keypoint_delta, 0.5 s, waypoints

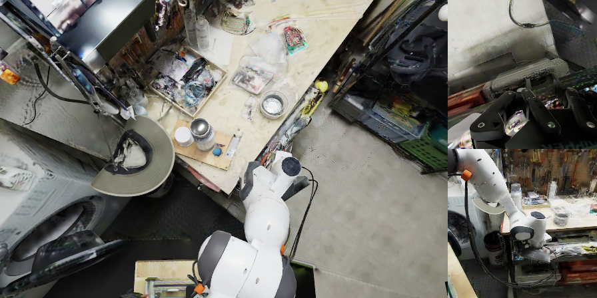R 222 1181 136, -1 100 0, -85 -1 -53, 40. Camera 1013, 0 97 23, 100 0 0

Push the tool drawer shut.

R483501516502500497501500500
